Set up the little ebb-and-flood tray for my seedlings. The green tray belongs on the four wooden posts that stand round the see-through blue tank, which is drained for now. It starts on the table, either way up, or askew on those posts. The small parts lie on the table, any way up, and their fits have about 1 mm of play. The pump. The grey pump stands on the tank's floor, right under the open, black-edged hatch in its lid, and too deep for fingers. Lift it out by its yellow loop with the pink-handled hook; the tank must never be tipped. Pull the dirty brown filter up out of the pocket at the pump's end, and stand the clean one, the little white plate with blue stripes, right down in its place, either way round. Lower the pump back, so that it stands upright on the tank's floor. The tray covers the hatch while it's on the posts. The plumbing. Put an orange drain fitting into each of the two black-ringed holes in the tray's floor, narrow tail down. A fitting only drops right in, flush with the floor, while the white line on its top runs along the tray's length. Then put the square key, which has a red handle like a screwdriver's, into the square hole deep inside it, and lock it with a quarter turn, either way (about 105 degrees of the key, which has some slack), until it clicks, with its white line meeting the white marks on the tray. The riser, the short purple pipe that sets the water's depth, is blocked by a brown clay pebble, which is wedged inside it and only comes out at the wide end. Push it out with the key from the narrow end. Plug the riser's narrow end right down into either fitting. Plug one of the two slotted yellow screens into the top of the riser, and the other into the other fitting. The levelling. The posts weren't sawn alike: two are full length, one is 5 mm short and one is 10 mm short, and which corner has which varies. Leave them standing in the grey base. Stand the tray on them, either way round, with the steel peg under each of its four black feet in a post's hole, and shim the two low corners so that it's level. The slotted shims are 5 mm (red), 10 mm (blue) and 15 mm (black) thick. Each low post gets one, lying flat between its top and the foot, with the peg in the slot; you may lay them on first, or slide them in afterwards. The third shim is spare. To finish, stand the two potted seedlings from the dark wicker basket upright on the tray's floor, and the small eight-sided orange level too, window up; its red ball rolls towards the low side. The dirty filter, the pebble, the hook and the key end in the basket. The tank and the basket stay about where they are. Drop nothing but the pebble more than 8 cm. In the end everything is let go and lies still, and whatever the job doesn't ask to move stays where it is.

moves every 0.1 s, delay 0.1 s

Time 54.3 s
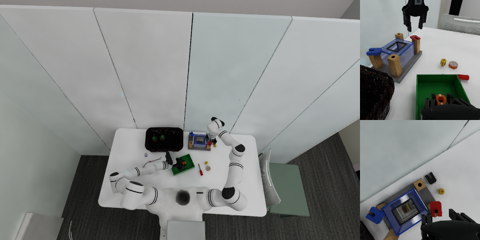C559 R562831397508599511583500445038e581740343 L513848361573563528537499407023e412772311

L498505499
L498505499501498499490
L498504500
L499504500
L500503501
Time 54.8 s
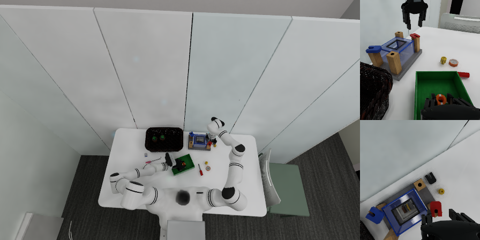C559 R562831397508599511583500445038e581740343 L512850360573562530538501407023e412772310

L500503501
L501502501
L500503501
L500502500
hold
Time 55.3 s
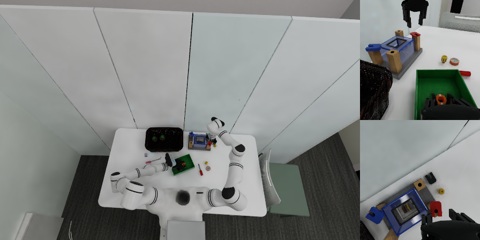C559 R562831397508599511583500445038e581740343 L512852361573562530538501407023e413772311

hold
hold
L500500500500500500514
L500500500500500500509
L500500500500500500507
hold
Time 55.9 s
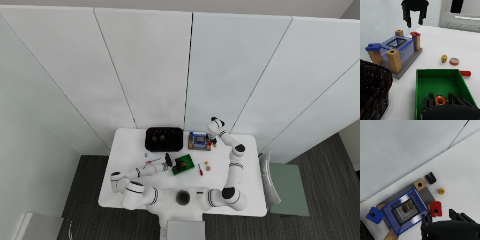C559 R562831397508599511583500445038e582740343 L512852361573562530538501407031e413772311

hold
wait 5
R497505488506494501495 L494487498
R494510475511489502495 L489474495
R500513469511489502500 L476476494
R503511475510491501500 L468483490
